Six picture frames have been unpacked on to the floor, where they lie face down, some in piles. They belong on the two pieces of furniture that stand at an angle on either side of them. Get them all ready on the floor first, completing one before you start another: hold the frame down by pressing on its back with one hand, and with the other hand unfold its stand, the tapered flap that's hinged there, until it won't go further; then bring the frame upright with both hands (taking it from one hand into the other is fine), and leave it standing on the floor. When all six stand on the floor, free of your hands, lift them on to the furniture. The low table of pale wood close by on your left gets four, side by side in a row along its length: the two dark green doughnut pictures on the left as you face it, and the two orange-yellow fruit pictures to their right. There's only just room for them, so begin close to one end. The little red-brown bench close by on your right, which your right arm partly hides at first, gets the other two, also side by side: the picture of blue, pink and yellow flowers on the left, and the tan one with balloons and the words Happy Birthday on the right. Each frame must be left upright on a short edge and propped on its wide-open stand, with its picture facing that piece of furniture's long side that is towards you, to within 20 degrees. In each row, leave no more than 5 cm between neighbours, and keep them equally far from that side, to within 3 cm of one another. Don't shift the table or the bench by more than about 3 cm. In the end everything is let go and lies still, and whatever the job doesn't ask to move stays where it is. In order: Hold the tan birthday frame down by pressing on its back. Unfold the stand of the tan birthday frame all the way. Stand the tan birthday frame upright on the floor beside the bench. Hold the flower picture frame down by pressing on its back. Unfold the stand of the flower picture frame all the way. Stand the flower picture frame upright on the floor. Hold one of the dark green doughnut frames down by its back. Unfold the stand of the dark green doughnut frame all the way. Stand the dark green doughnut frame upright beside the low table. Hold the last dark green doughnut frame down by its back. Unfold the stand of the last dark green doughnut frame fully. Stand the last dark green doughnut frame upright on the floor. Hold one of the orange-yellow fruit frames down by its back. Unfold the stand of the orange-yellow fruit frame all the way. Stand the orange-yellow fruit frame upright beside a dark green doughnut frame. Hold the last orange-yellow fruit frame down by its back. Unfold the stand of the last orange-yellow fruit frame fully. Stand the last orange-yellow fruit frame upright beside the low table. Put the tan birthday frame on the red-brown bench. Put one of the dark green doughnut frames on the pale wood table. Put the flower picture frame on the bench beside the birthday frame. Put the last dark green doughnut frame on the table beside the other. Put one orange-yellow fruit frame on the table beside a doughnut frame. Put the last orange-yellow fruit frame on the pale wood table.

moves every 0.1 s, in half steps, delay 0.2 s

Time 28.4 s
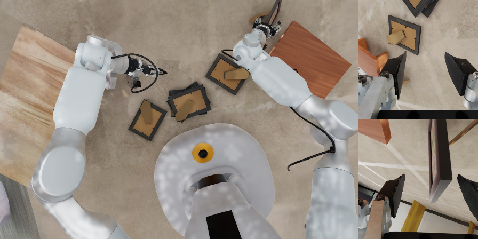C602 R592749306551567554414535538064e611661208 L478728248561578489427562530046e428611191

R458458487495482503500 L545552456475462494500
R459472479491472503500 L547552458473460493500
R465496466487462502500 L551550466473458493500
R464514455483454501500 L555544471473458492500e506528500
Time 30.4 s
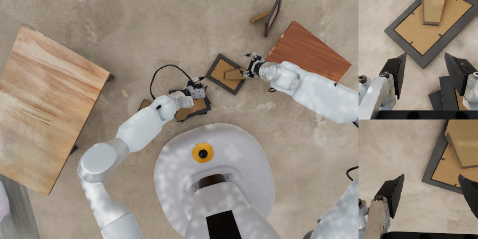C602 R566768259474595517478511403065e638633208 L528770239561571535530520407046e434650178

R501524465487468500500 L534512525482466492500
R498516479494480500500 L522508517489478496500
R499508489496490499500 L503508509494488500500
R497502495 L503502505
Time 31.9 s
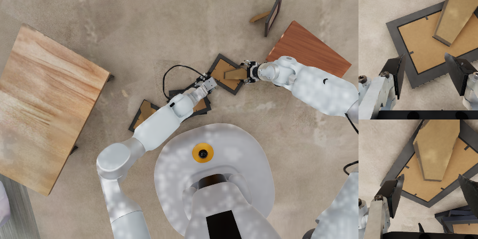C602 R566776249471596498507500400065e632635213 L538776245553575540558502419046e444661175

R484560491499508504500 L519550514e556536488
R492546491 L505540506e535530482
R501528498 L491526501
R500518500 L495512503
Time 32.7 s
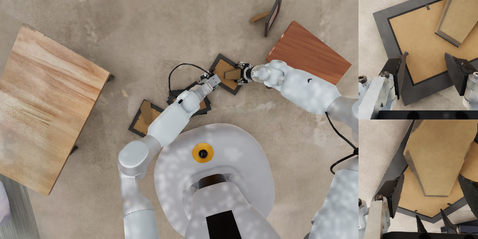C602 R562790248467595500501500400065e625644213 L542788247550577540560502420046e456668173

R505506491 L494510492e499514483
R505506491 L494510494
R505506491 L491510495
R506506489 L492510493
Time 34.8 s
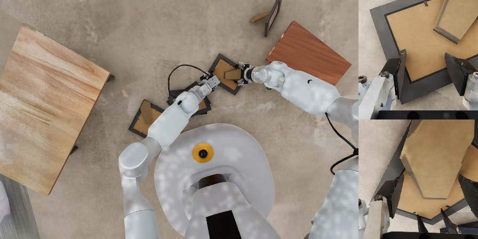C602 R562790247467594500501501400065e626644212 L542789246551576540560502420046e457670171

L492510493
L492510493
L492510493
L492510493
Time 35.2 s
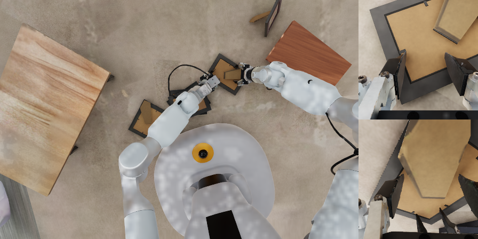C602 R562790247467594500501500400065e626644212 L542789246551576540560502420046e457670171

L492510493
L492510493
L492510493
L492510493
L492510493
L492510493
L492510493
L492510493
L492510493
R498500499500502500460 L492510493
R500500500500502500460 L492510493
R498500499500500500460 L492510493
R499500497499500502460 L492510493
R499500497499500502460 L492510493
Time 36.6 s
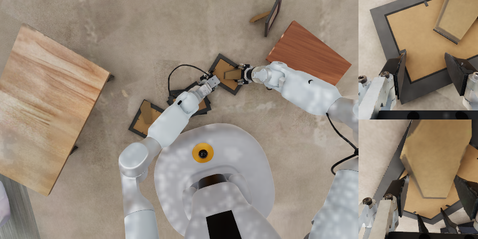C602 R563790247467595500500500400053e626644212 L542789246551576540560502420046e457670171

R499500497500500500460 L492510493
R499498497499500496490 L492510493
R497494497499500491490 L492510493
R494488498499500483490 L490510493
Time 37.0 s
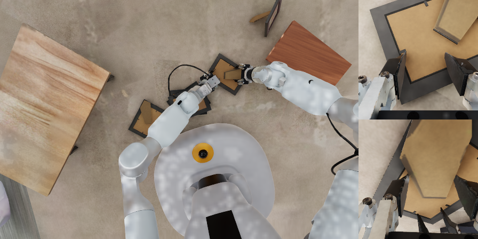C602 R563790247468595500500500400053e626644212 L542789246551576540560502420046e457670171

R492482498501498477490 L490510493
R489480501502498475490 L490510493
R487480500500498475490 L489510494
R483480501501498477490 L489510494
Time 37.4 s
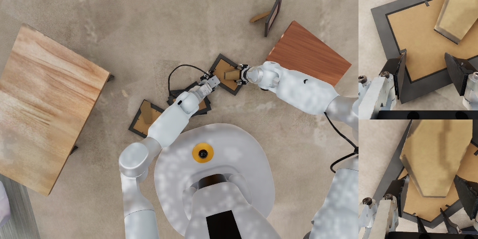C602 R563788247481598500499500400053e624643215 L542789246552576540560501420046e457670171

R482480503500498479490 L489510494
R484486503501498484490e461490530 L489510494
R484490503501498490490e466488527 L489510494
R488492505 L489510494
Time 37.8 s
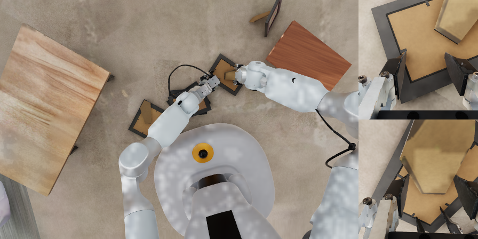C602 R561785247497600500499500400053e618642219 L542789246552576540560501420046e457670171

R491496503 L489510494
R491496503 L489510494
R491496503 L489510494
R491496503 L489510494
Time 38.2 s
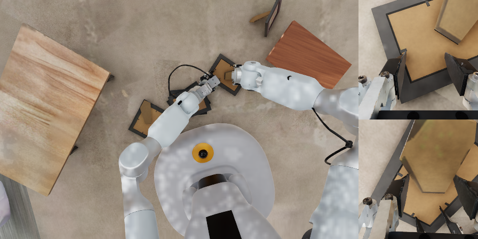C602 R561784246501600500500500400053e615641221 L542789246552576540560501420046e457670171

R492498504 L489510494
R492498504 L489510494
R493498502 L489510494
R493498502 L489510494
R493498502 L489510494
R495498503 L489510494
R495498503 L489510494
R495498503 L489510494
R495498503 L489510494
R495500503 L489510494
R495500503 L489510494
R495498503500500500518 L489510494
R495498503500500500518 L489510494
R495500503500500500515 L489510494
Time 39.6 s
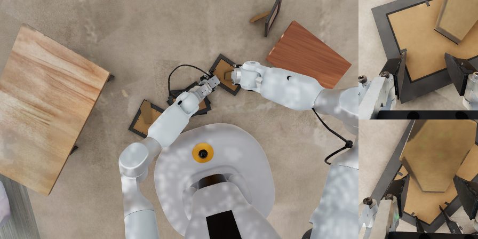C602 R561784246501600500500500400053e615641222 L542789246552576540560502420046e457670171

R512502502501502498506 L489510494
R515502500 L489510494
R513502498 L489510494
R507502498 L489510494
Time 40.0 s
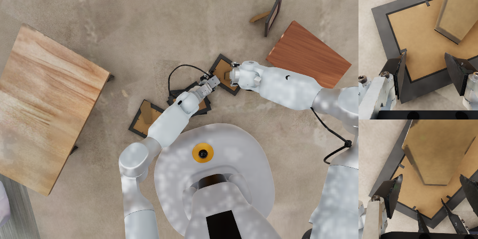C602 R558783247500600500500500400069e614641222 L542789246552576540560502420046e457670171

R503502497 L489510494
R501504498499500504500 L489510494
R498506499499500508500 L489510494
R496512501500502521500 L489510494
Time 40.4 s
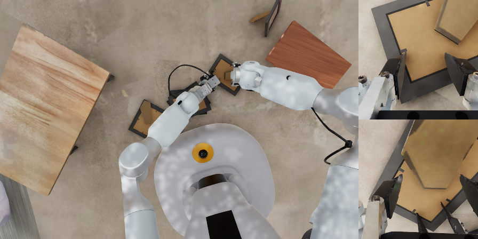C602 R559784247500600500500500400069e615641221 L542789246552576540560502420046e457670171

R492520499500502532500 L489510494
R503524499500504532500 L489510494
R503524497500504532500 L489510494
R503518499502504521500 L489510494
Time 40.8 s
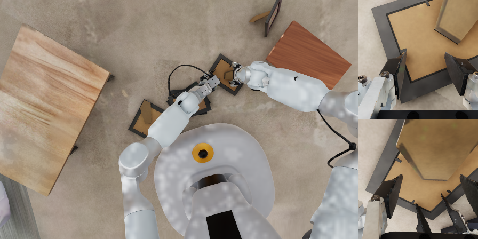C602 R556786247482598500500500400069e619642218 L542789246552576540560502420046e457670171

R508514501500504513500 L489510494
R500506500500502506500 L489510494
R504502501 L489510494
L489510494
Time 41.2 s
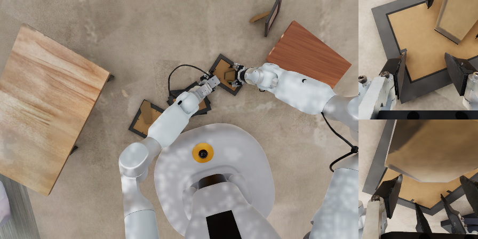C602 R555789246467595501499500400069e623644215 L542789246552576540560502420046e457670171

L489510494
L489510494
L489510494
L489510494
L489510494
L489510494
L489510494
L489510494
L489510494
L489510494
R500500500500500500460 L489510494
R500500500500500500460 L489510494
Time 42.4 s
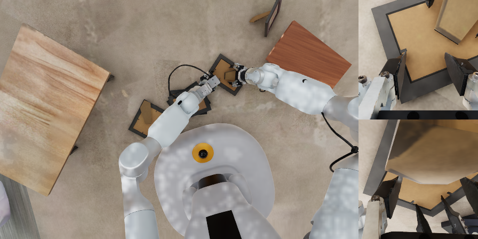C602 R556789246467595501498500400069e623644214 L542789246552576540560502420046e457670171

R500500500500500500460 L489510494
R501500498500500500460 L489510494
R501500498500500500460 L489510494
R501500498498500499460 L489510494
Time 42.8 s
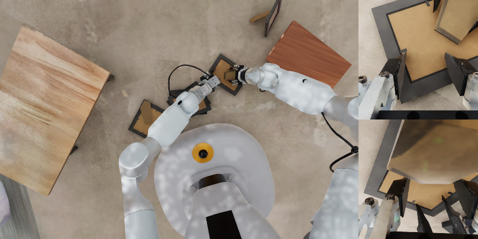C602 R556789246467595501498501400051e623644214 L542789246552576540560502420046e457670171

L489510494
L489510494
L489510494
R500500500499500497490 L489510494
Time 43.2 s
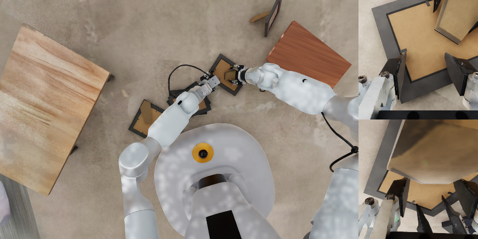C602 R556789246468595501498500400051e623644215 L542789246552576540560502420046e457670171

R500500500499500489490 L489510494
R498498499499500483490 L489510494
R496496501500498479490 L489510494
R496496501501498477490 L489510494
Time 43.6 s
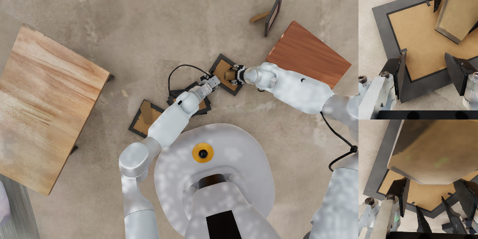C602 R556789246472596500497500400051e622644215 L542789246552576540560501420046e457670171

R496496501501498477490 L489510494
R493496502501498477490 L487510494e498508487
R493496502501500477490 L487506494e494508486
R493496502500500479490 L485504493
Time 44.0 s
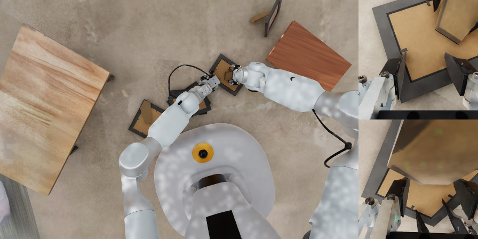C602 R556788246489599500498500400050e616644219 L543789246552576540559502420046e456670171

R492498504499498489490 L478474489
R494498505e478488516 L474444483
R499488508506498500490e495478515 L480418490502500494500
R501478511508496501490 L494408492502502488500
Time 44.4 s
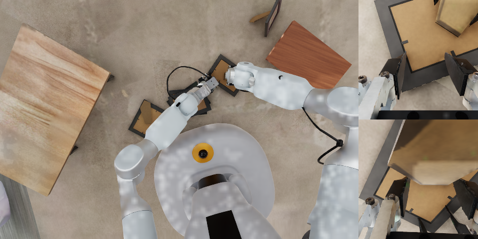C602 R555788245500600499497499400050e610644222 L538788244549578539560502420046e451670168

R498442512517492505490 L478414491496500478500e425480466
R498412520529488509490 L462418494495496469500e424482455
R493402517533486515490 L446422500492492464500
R486404517534486517490e567440486 L447424496491494462500
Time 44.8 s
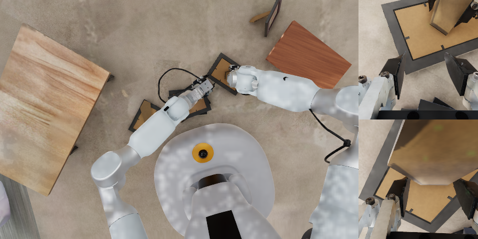C602 R555781247498600508501508400050e615639222 L532772241557573538560494420046e436665164

R488414517538484518490e558448483 L445426508493494456500
R488420519543480518490 L444430512490492453500
R489434515547480517490 L452448520488492452500
R488444513546482519490 L464456528488490450500
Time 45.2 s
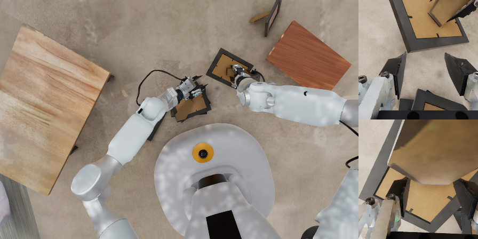C602 R553762252484593534509535407050e628629219 L522757240576555536558470424046e425662156

R490464505543482518490e514500490 L485464535488490450500e548542501
R495476509541482517490e496506501 L497468537489490455500e564546510
R496488507530486512490 L502478532493492468500
R499496508519492506490 L501486523496494480500
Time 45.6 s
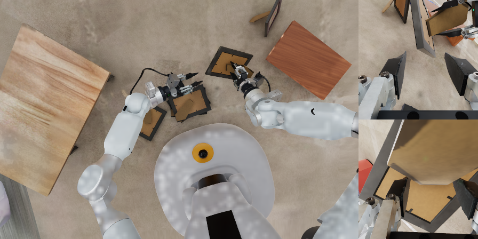C602 R550751256466573559513566426050e634628214 L517747245589528536545443431046e429666154

R495500503510496503490e486504512 L500492515499496491500
Re486498512 L500498506
R492496504 L499496504
R495492509 L499496502
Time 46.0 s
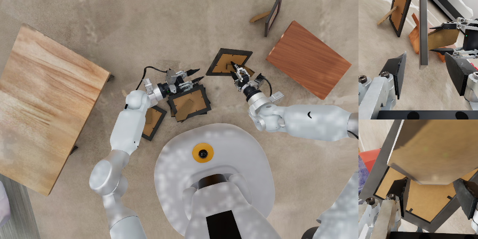C602 R550751256460565564514574434050e633629215 L518745248591517539540436435046e436670156

R496492507 L499496502
R496494505 L501496503
R497496503 L501496503
L501496503
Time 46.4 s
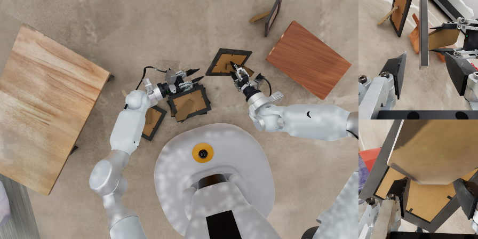C602 R549751257460565565514574435050e632629216 L517745248590517539540436435046e436670156

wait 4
L510500503
L518502508497500501500
L537504516497498503500
L550506520497498503500
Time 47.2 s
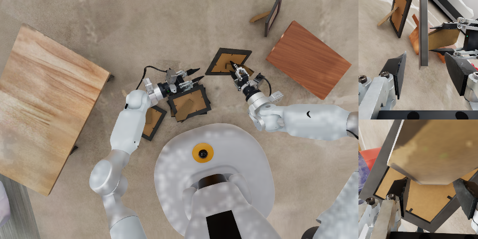C602 R549750257459564565514575435050e632629216 L518745249590518539541436435046e436670156

L556506516
L550510516
L527514513
L514510509
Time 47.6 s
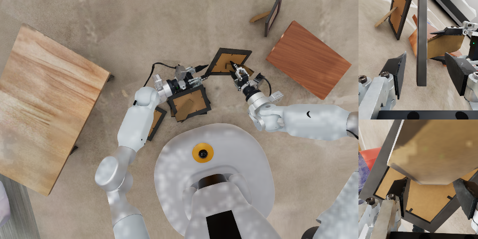C602 R549750257459564565514575435050e632629216 L528746253590519540542436436046e441671159

L503508503
L500506500
L498506499
L499504497
